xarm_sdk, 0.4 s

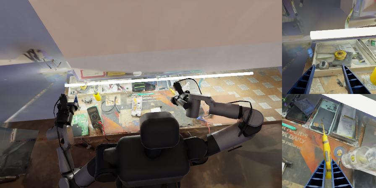R 389 -220 96, 62 10 -78, 35 -92 16, 10. L 434 476 130, 96 -1 -27, -3 -100 -5, 52. Camera -122 40 1145, 46 -2 -89, -9 -100 -2
right.set_servo_cartesian([388.6, -220.0, 96.1, 168.6, -37.4, 27.9])
right.set_gripper_position(84)
left.set_servo_cartesian([433.9, 475.9, 129.8, -168.7, -74.2, -12.4])
left.set_gripper_position(437)

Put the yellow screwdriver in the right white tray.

right.set_servo_cartesian([404.1, -194.6, 118.8, 166.0, -37.7, 29.0])
right.set_gripper_position(0)
left.set_servo_cartesian([434.1, 475.7, 130.1, -168.6, -74.1, -12.4])
left.set_gripper_position(435)
